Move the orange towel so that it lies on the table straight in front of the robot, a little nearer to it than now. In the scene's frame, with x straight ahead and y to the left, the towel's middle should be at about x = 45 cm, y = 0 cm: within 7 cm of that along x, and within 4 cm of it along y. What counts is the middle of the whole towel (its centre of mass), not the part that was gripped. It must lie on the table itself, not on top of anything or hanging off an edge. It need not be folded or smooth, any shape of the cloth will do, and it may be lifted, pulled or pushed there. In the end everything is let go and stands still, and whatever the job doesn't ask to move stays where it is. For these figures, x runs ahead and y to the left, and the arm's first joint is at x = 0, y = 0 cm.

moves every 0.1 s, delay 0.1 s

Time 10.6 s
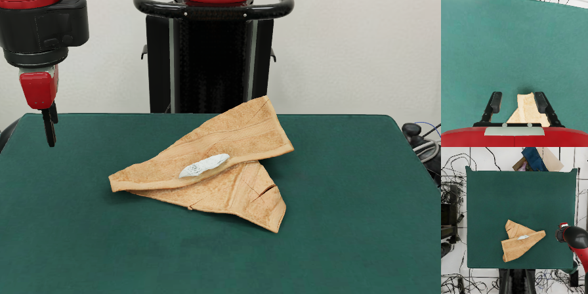C534 R445594395500600500521500402042e487442430

hold
hold
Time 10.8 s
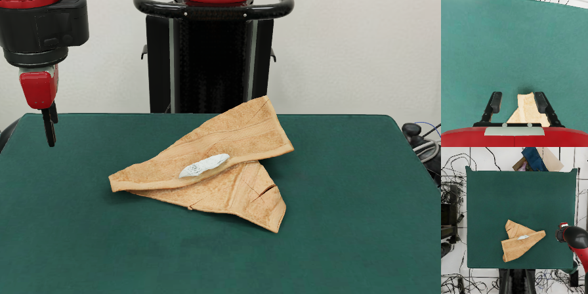C534 R445594395500600500521500402042e487442430

hold
hold
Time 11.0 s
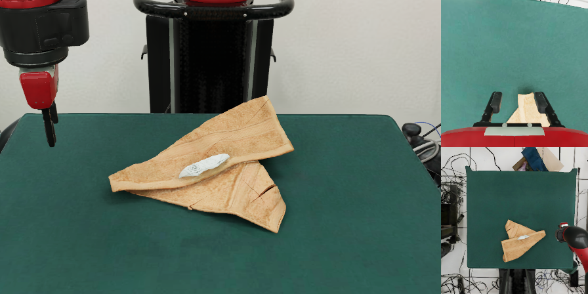C534 R445594395500600500521500402042e487442430

hold
hold
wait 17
done
